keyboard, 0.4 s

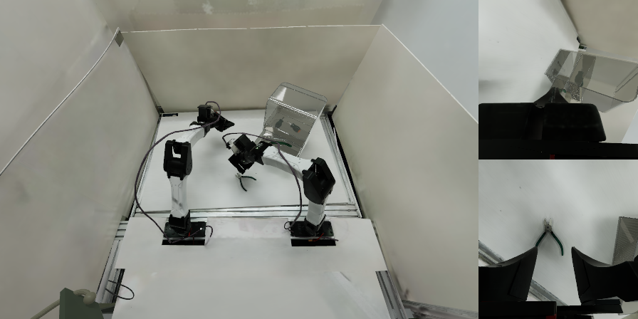R 0 839 473, -37 86 34, 65 -2 76, 60. L -64 804 737, 63 47 61, 41 -88 25, 0. Camera 954, -2 85 52, 100 2 0

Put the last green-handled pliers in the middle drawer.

R> a17 f43 s4 k1 q1 x1
